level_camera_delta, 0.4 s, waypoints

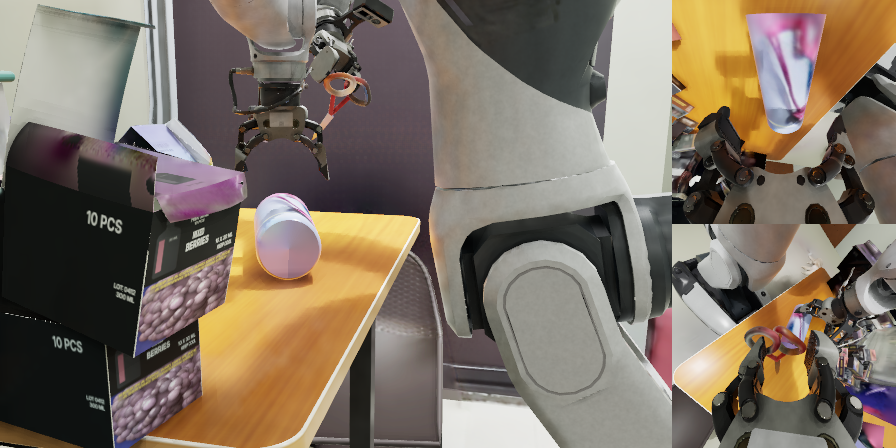R 10 -7 1141, 20 54 -82, -77 -43 -47, 55. L -79 145 966, 0 100 0, 99 0 13, 119. Camera 269, 0 21 98, 100 0 0

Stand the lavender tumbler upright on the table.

R500500500500500500475 L502589502500501500501
